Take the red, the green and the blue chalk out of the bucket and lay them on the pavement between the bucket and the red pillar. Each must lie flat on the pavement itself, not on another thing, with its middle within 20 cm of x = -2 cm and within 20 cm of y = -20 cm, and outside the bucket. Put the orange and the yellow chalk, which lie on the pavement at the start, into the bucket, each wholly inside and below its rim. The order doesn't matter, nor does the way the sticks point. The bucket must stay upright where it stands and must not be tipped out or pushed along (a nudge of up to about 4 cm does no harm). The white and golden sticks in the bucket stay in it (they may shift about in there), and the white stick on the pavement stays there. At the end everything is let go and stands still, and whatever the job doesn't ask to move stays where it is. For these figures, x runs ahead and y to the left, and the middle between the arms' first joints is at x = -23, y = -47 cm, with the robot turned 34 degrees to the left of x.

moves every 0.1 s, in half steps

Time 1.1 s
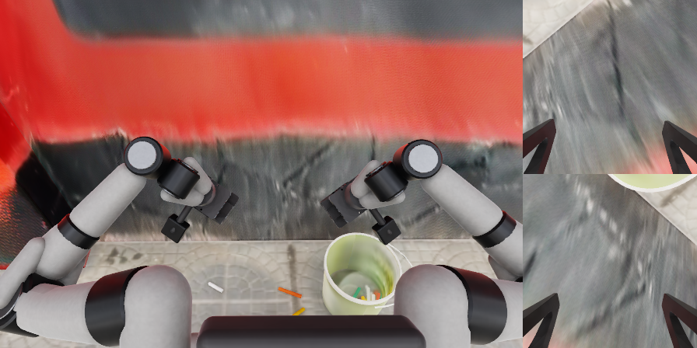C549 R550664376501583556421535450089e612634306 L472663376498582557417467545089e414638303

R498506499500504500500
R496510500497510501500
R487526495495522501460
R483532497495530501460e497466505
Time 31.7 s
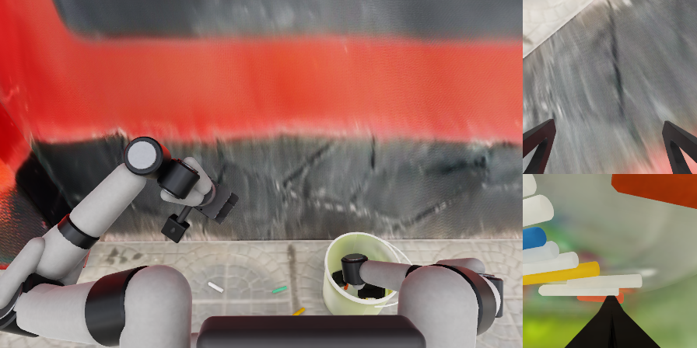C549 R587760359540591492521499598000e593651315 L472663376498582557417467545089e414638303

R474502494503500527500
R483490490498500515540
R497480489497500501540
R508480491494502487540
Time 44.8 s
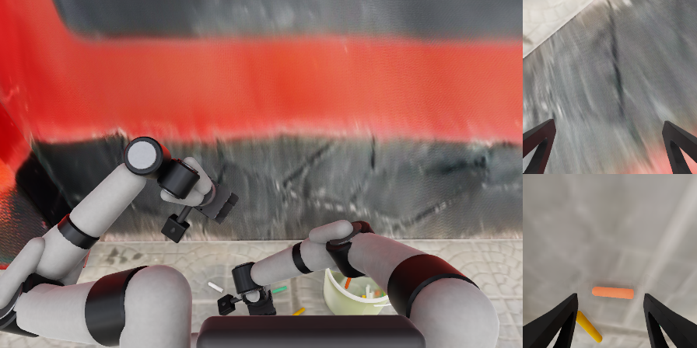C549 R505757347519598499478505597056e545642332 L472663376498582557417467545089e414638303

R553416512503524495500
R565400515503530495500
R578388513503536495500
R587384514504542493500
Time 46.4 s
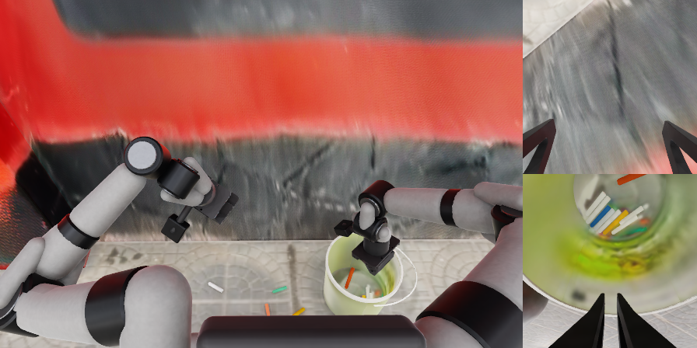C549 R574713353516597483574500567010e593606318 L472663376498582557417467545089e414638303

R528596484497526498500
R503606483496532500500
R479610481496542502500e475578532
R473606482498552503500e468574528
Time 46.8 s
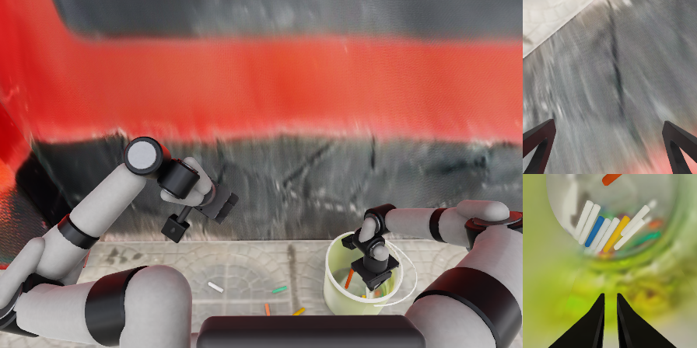C549 R575733351510597478590500544010e591620322 L472663376498582557417467545089e414638303

R477598484497554501500
R477596484497554501500
R478584482497544501500
R482568487497532501500
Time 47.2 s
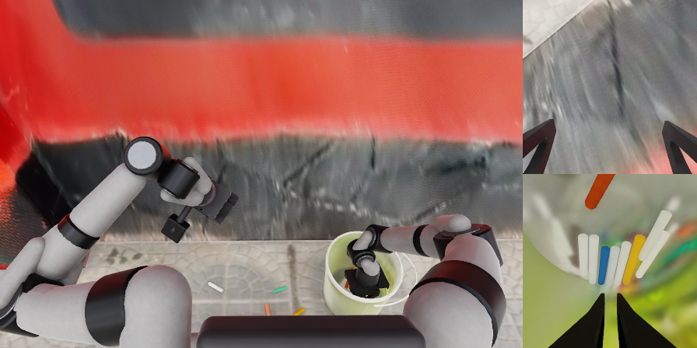C549 R572749350502597476599501512010e586632325 L472663376498582557417467545089e414638303

R489544491497518501500
R492530493500512500500
R495514497
R498504496
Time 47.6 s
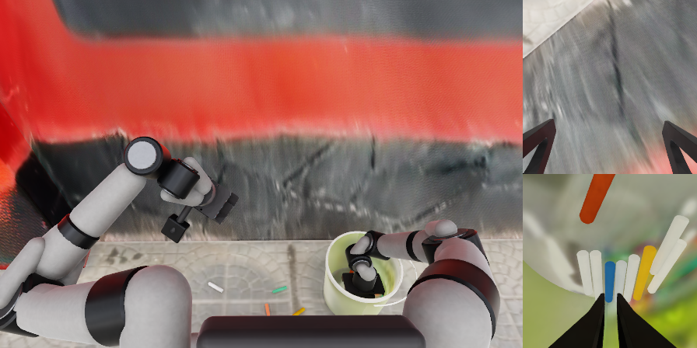C549 R570755349500597476600501502010e583637326 L472663376498582557417467545089e414638303

R501502494
R500502496
R500502496
R500502496
R502502497
R500502496
R500502496
R500502496
R500502496
R500502496
R500502496
R500508493
R498514492499504502500
R498522492
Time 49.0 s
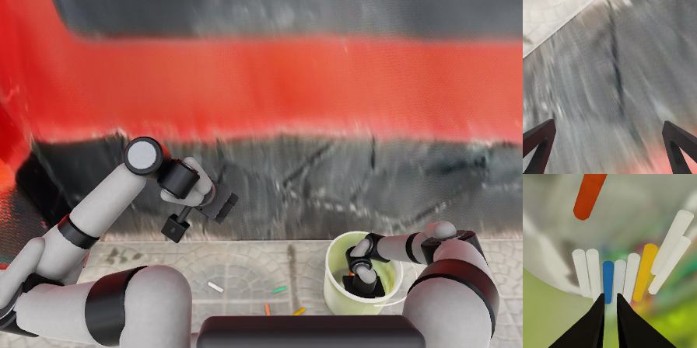C549 R571757348500597475600500501010e583638326 L472663376498582557417467545089e414638303

R498524492500506500500
R493520496
R493512500e483506506
R495510501502500501526e484504507
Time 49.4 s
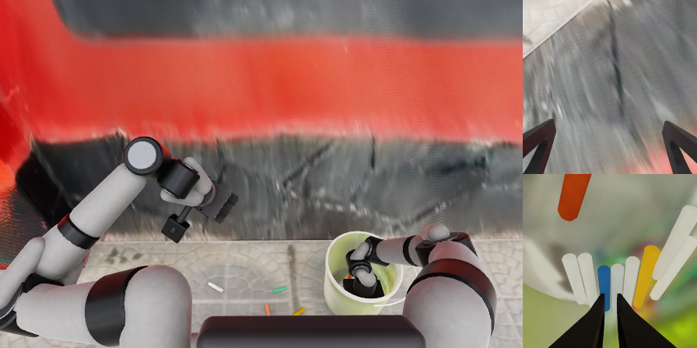C549 R571759347500596474600499499015e581640326 L472663376498582557417467545089e414638303

R493510505503500502526
R489510503502500504516
R496510502502500501505
R496510502
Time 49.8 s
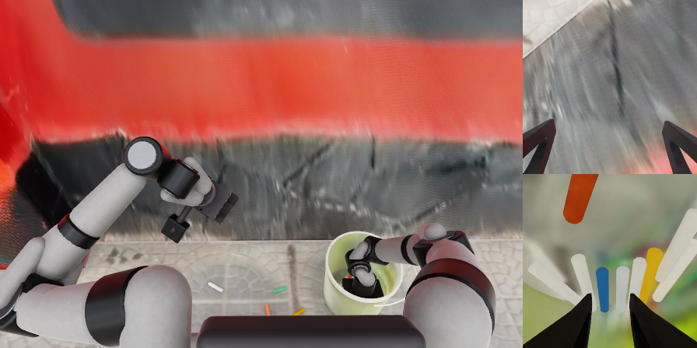C549 R570760347500596474600500499032e580640327 L472663376498582557417467545089e414638303

R497510501
R497500501
R496488502
R498476503
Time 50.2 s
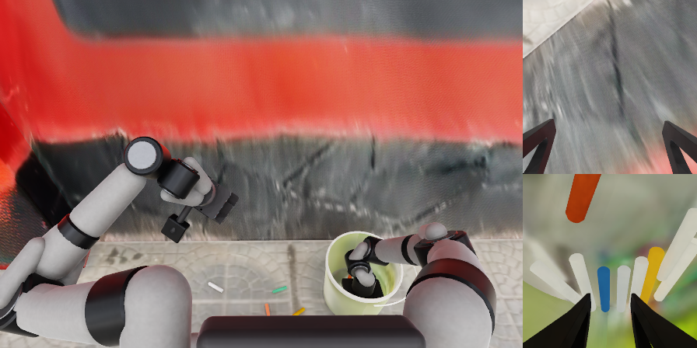C549 R570759347500597474600500499034e581639326 L472663376498582557417467545089e414638303

R497464501
R503478506
R508498509
R504504505
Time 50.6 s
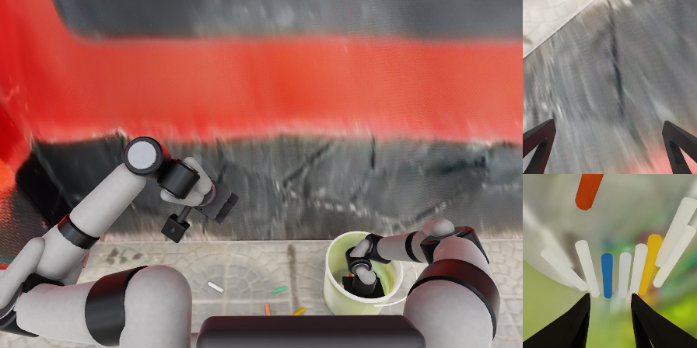C549 R570756347500597474600500499035e582637326 L472663376498582557417467545089e414638303

R502502504
R496500502
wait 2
R495504504500500500494
R493510505500498500494
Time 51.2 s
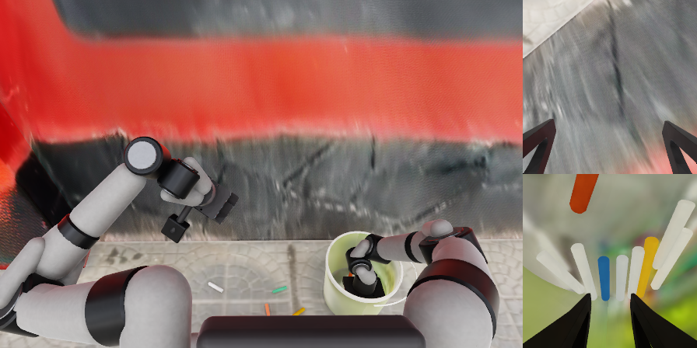C549 R570757347500597475600499499031e582637326 L472663376498582557417467545089e414638303

R490518501499498502488
R490522501501498503488
R494522499499498502490
R496518500
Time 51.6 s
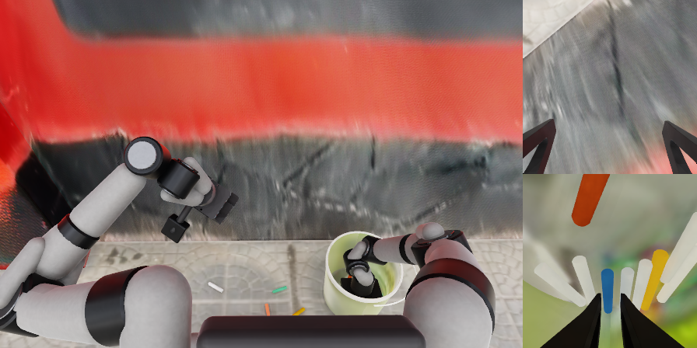C549 R569760347500596474600500500016e579640327 L472663376498582557417467545089e414638303

R493516500
R495514501
R495512501503500502494
R495512501503500502494
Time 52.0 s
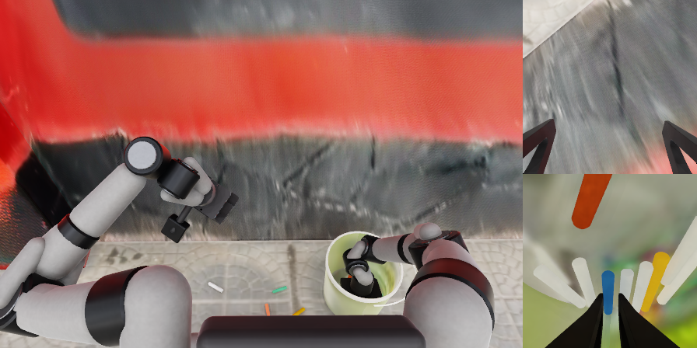C549 R569761348500596474600500500011e579641327 L472663376498582557417467545089e414638303

R496512500503502502493
R499504497500500500495
R500502500500500500495
R498502499500500500495
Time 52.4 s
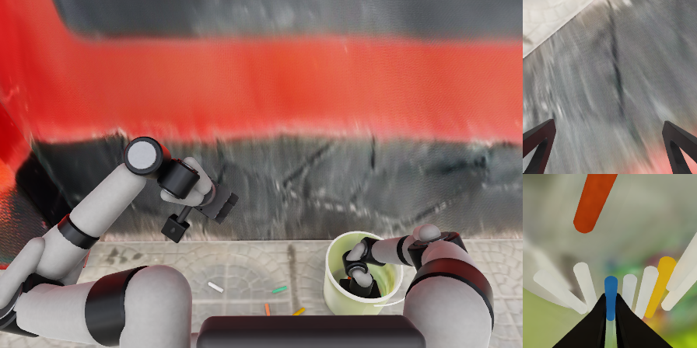C549 R569761347500597474600500500007e579641327 L472663376498582557417467545089e414638303

R498502499500500500495
R497488501502500501504
R496474500
R492458502
R499450506
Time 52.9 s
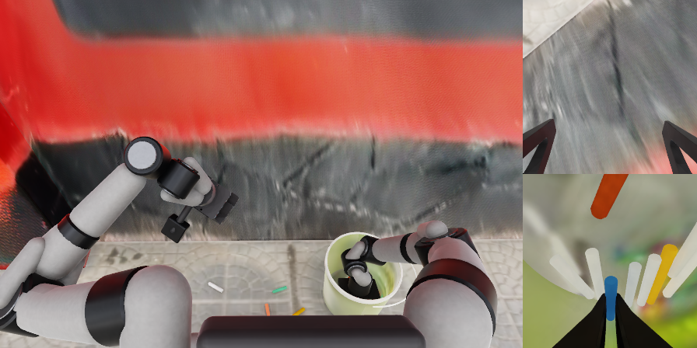C549 R567757346499597474600501500007e581638327 L472663376498582557417467545089e414638303

R502468508
R503486511
R503496506
R501498503
hold
R501496503
R501496503
R502498504
R501498503
R501498503
R502498504
R502496504
R501496503
R502494504500496500500
R505490503500490500500
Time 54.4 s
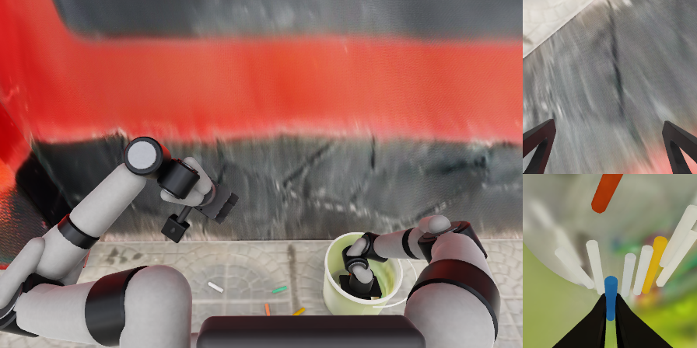C549 R567754347500597475600500501007e581634327 L472663376498582557417467545089e414638303

R513478505500474500500
R516470505500462500500
R518448508500452500500
R519430511500442500500
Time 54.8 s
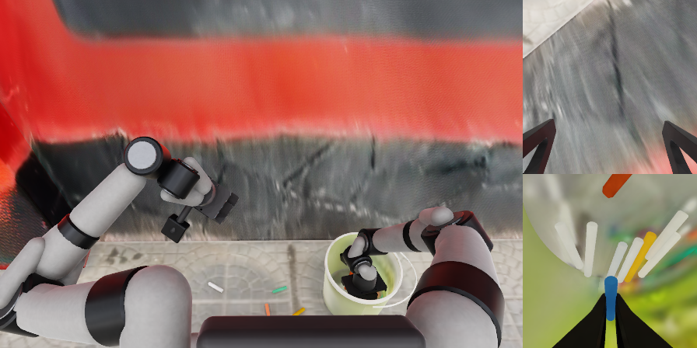C549 R570748347507597475595501530007e581626328 L472663376498582557417467545089e414638303

R520406517500444500500
R524392519501450498500
R519376518503462499500
R513368517503470499500
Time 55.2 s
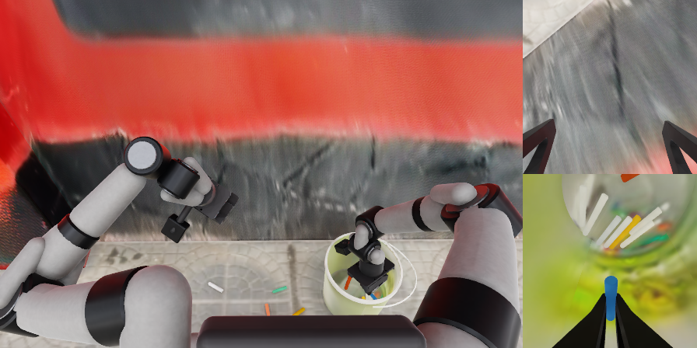C549 R572727349513597478580502559007e581608325 L472663376498582557417467545089e414638303

R497380521504472498500
R480396526502472497500e503434471
R452426530501462498500e490462490
R432450534502456501500
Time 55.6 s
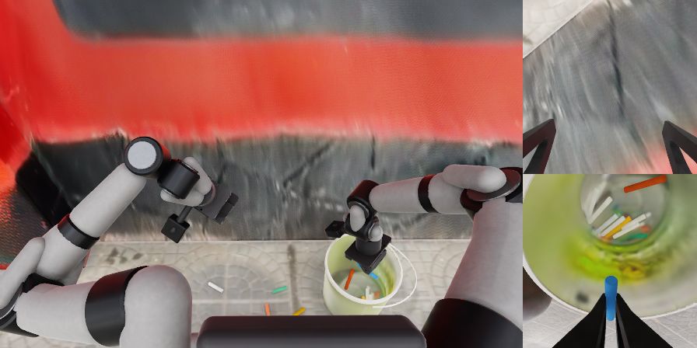C549 R568710353518597483567501574007e581596321 L472663376498582557417467545089e414638303

R418474538500444500500
R397486546500436500500
R386494552500432500500
R385496551502432501500
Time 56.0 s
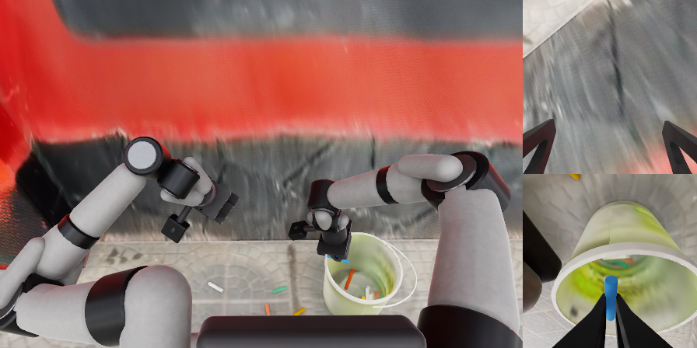C549 R547708362524597492525502597007e567594326 L472663376498582557417467545089e414638303

R400510548503434499500
R411522545503434499500
R430548533501432498500
R441568526499434497500
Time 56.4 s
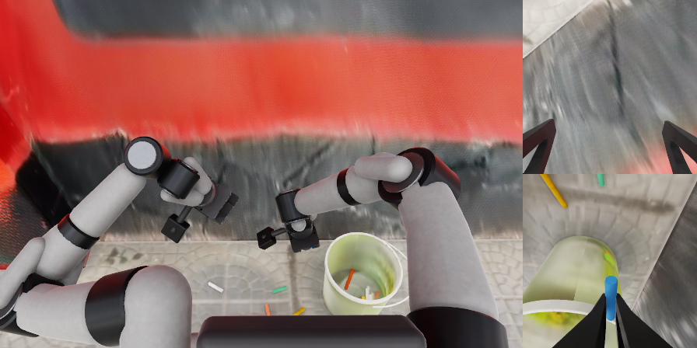C549 R530714371524597506477499597007e554598330 L472663376498582557417467545089e414638303

R453594514497434498500e479572525
R458604513498434499500e490584524
R463614504497436501500
R466614506498436499500
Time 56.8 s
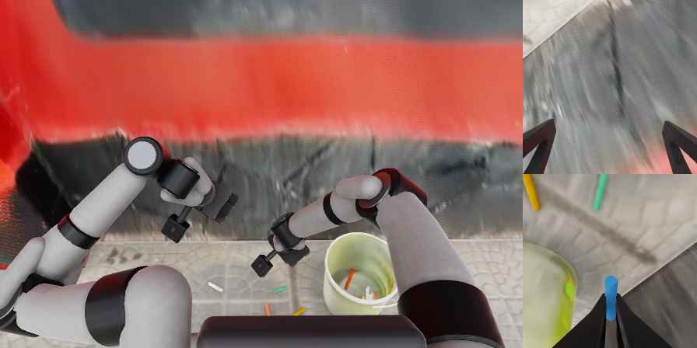C549 R523735375520597516435501576007e550614334 L472663376498582557417467545089e414638303

R461608507497438501500
R461604507499442502500e495598501
R467590504499456502500e502592497
R481584493497468501500
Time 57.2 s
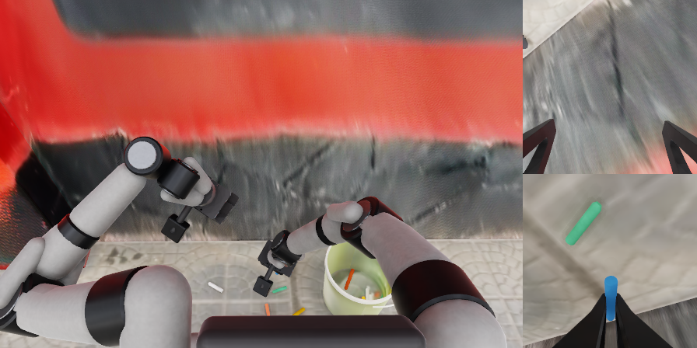C549 R517754377512597522412500547007e548631334 L472663376498582557417467545089e414638303

R494560499498480499500
R490542497499488502500
R489524498e510530494
R497514498e520524498
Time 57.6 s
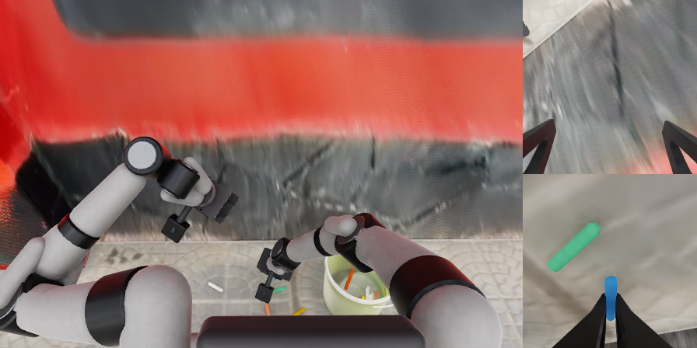C549 R514761378509597523408499540007e547640333 L472663376498582557417467545089e414638303

R505508499499502497519
R511506497499502497519
R504500500501500498513
R502498504
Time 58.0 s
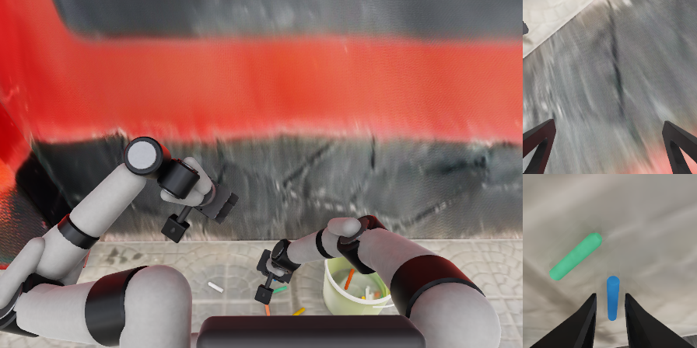C549 R515762377510597522408500540024e548641332 L472663376498582557417467545089e414638303

R506498506
R503498506
R503498506
R503498506
R502498504
R502498504
R504498505
R503498506
R503498506
R502498504
hold
R502498504
R504498505
R504498505
R503498502
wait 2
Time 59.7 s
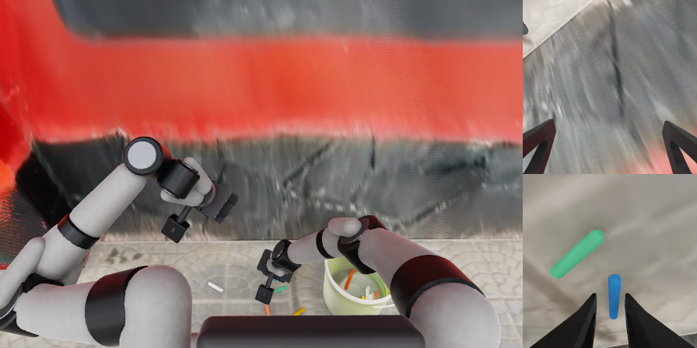C549 R515762377510597523408500540024e548641333 L472663376498582557417467545089e414638303

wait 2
R500494500
R502488501
R505476491499508502500
R510468483497516501500
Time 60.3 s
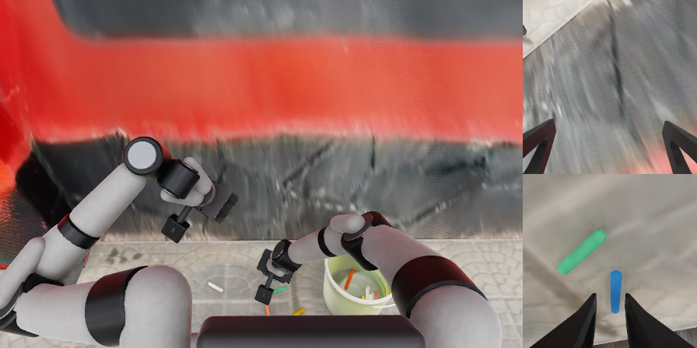C549 R516760375510597522409500542024e551638333 L472663376498582557417467545089e414638303

R517460466495528501510e549468508
R521452456495538504510e558464504
R533460438493546505506
R543468430490554506500
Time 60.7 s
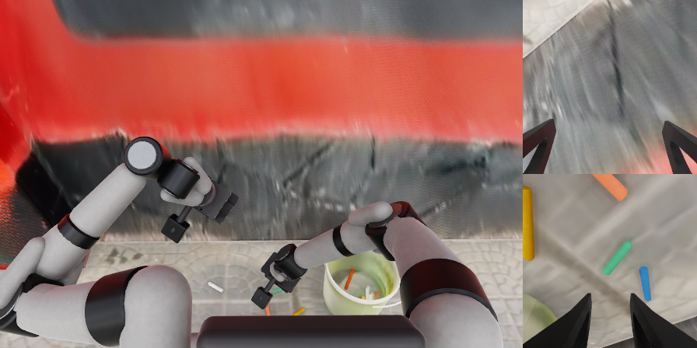C549 R520752363513598513425501566033e560632334 L472663376498582557417467545089e414638303

R534480425492556509500
R528488428495556509500
R528508435493548508500
R523524437493540508500
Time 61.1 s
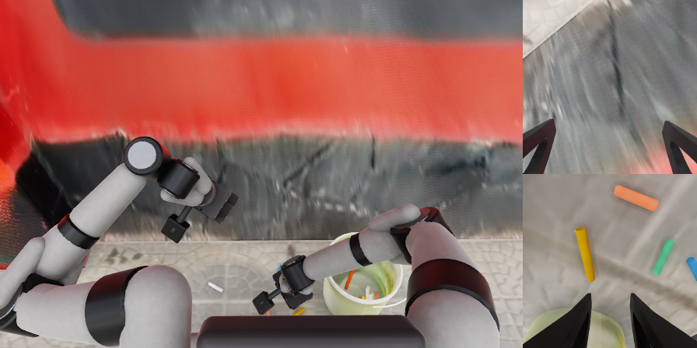C549 R526750351511599506453500588033e570633332 L472663376498582557417467545089e414638303

R515528453496528507500
R507528465497520505500
R501520482498512503500
R499516490
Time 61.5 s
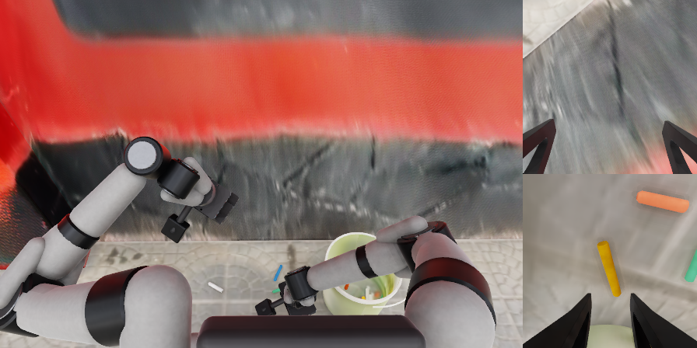C549 R527754345509600503463500593033e573639330 L472663376498582557417467545089e414638303

R498510496
R497506501
R496502500
R496502500
R494502499
R494502499
R496502500
R496502500
R494502499
R496502500
R494502499
R494502499
R496502500
R493514500
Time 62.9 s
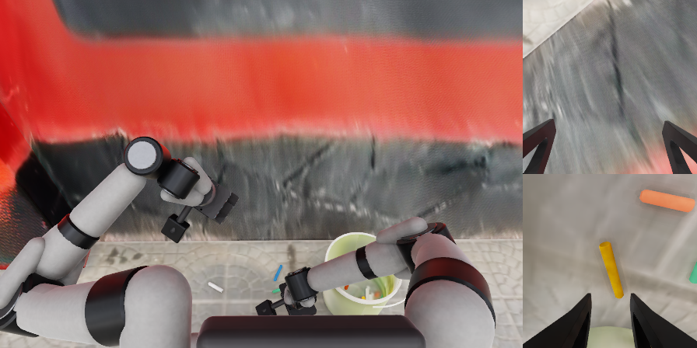C549 R528755345510599503464501593033e573640329 L472663376498582557417467545089e414638303

R493526500
R492526498
R485520498
R487516502
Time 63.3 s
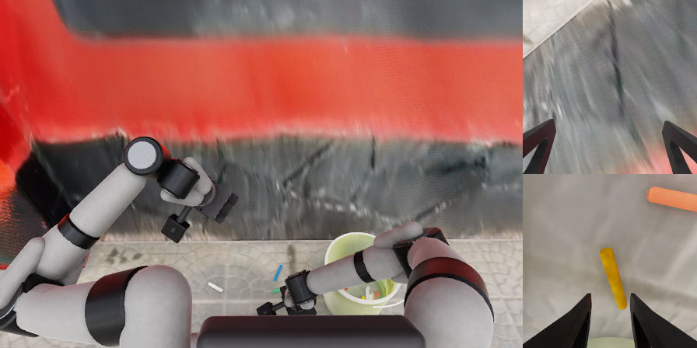C549 R528759345510599502465502594033e572643329 L472663376498582557417467545089e414638303

R490516501501502503500
R488516500
R488512500
R490512501
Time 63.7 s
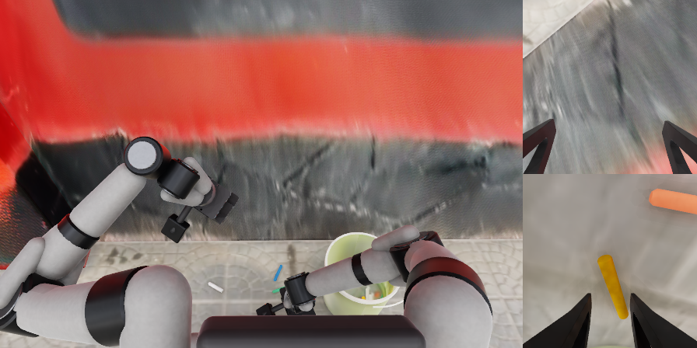C549 R528762344510599502466502594033e572645328 L472663376498582557417467545089e414638303

R489512503
R490510501
R489504498
R490502501501498503467
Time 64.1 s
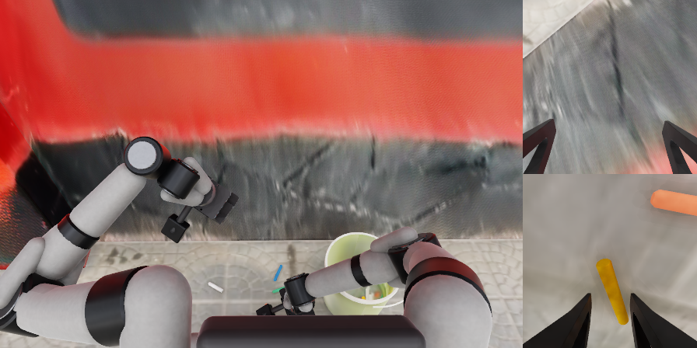C549 R528763345510599502466501594026e571646328 L472663376498582557417467545089e414638303

R490502501501498503467
R491502499499500502481
R494502499499500502492
R494502499499500502492
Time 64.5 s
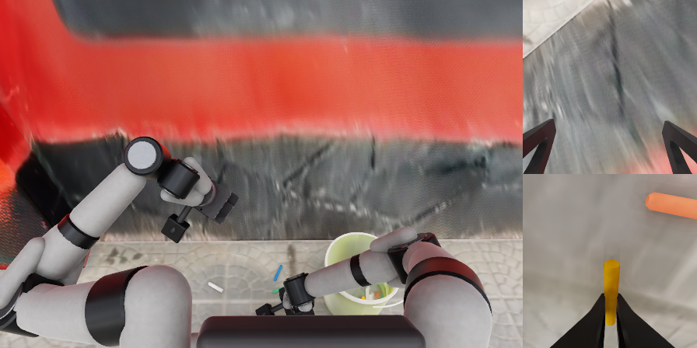C549 R528763345510599503466501594009e571646328 L472663376498582557417467545089e414638303

R494502499499500502492
R494502499
R494502499
R494502499
R494502499
R496500500
R496500500
R496500500
R496500500
R496500500
R496500500
R496500500
R497500498
R497500498
R497494498
R497486498
R500460500
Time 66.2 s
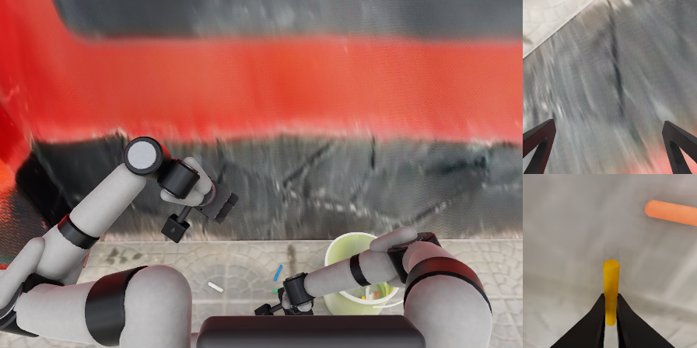C549 R526761344508600502465501594009e571644329 L472663376498582557417467545089e414638303

R503438502500498500492
R516408512501496498492
R523388511502496497492
R524372510502494497492
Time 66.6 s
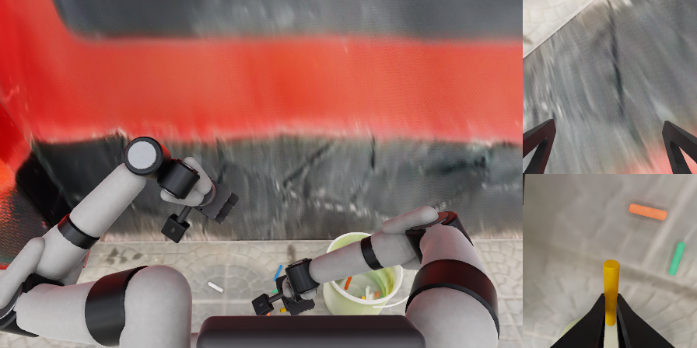C549 R524742344505600502461500592009e576629330 L472663376498582557417467545089e414638303

R524364510501492498492
R525358512499492497492
R523358511501494498492
R529372514500494500492
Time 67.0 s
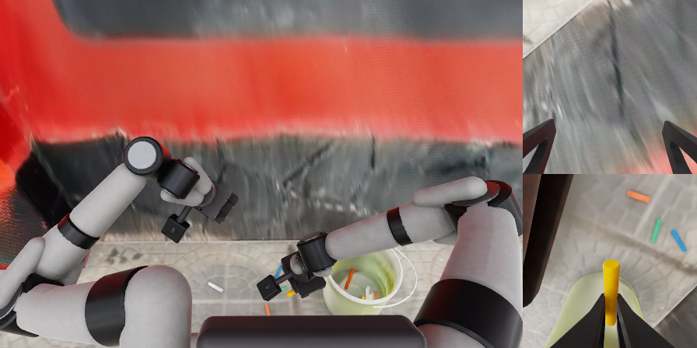C549 R527715345505600500454502589009e582606325 L472663376498582557417467545089e414638303

R537386517500492500492
R561418531502494501492
R578444536502494501492
R608484542498494499492
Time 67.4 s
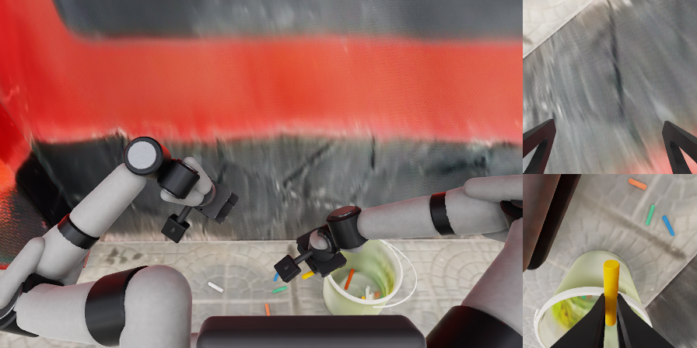C549 R537701350501600499447502585009e589591313 L472663376498582557417467545089e414638303

R628508551499494497492
R634522557501496498492
R629528549498496499492
R609530536498496499492
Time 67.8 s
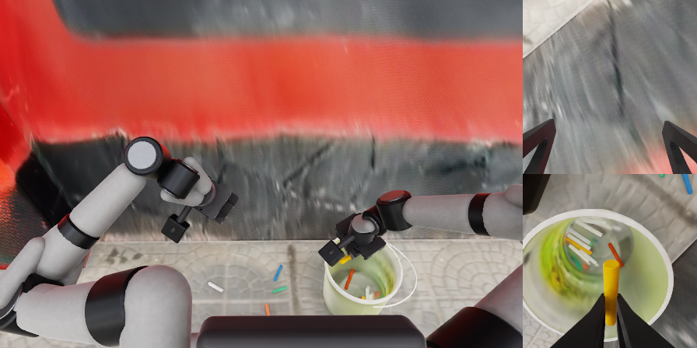C549 R558704360501600499443501582009e595592307 L472663376498582557417467545089e414638303

R592526528498498499492
R559516518
R540510514500498500492
R518504508
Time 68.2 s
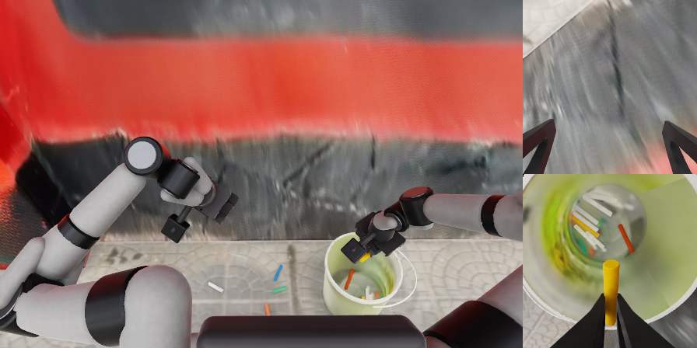C549 R572707364501600497441503580009e597595307 L472663376498582557417467545089e414638303

R510502503
R506500501
R505500503
R505500503
R505500503
R506500501
R506500501
R504500500
R504500500
R504500500
R504500500
R504500500
R504500500
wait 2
R502510501
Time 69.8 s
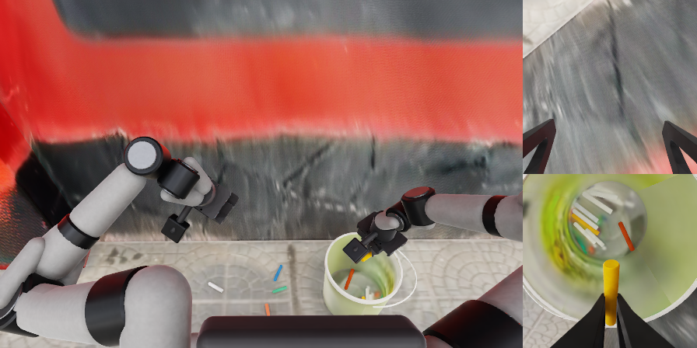C549 R573708365501600498441502581009e598595307 L472663376498582557417467545089e414638303

R502518504
R503544499
R503562499
R500586496
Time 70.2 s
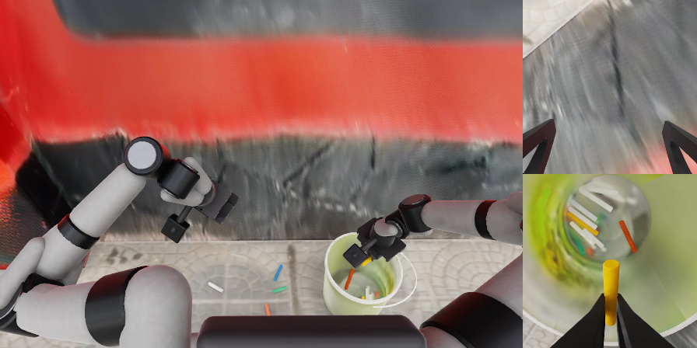C549 R574717365501600499441502581009e597601311 L472663376498582557417467545089e414638303

R502600497
R500610496
R497612494
R495610493
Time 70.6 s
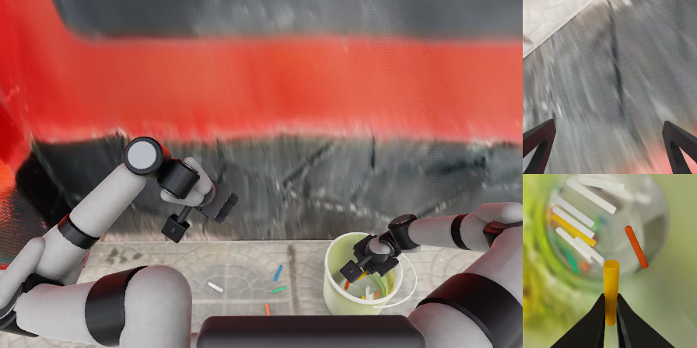C549 R576737365501600499441502581009e594615318 L472663376498582557417467545089e414638303

R495606493
R494594494
R491584492
R488562493
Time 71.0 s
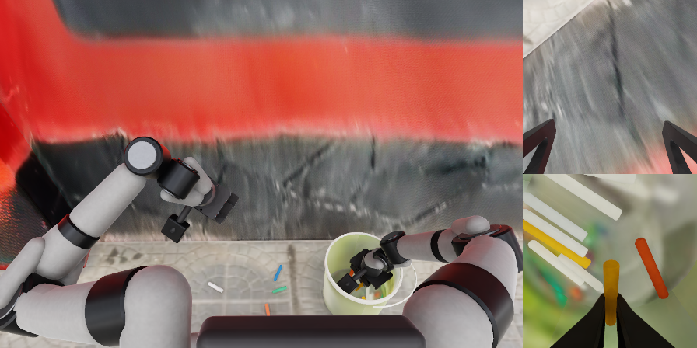C549 R577755365502600499442502581009e591629322 L472663376498582557417467545089e414638303

R488544493
R490526497
R491516499
R491508499497500501514
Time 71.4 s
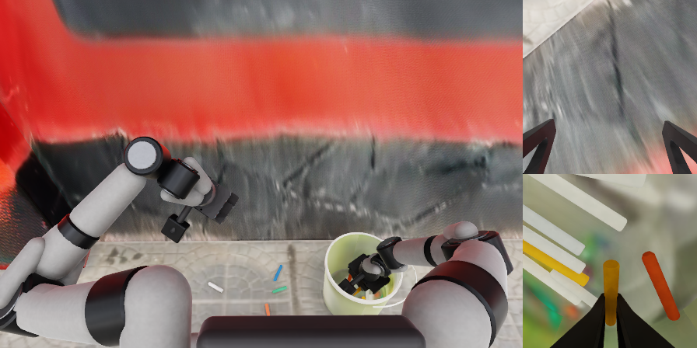C549 R577760365502600498442503581009e589633323 L472663376498582557417467545089e414638303

R491504499499500502512
R491500499499500502510
R493502496
R495502497
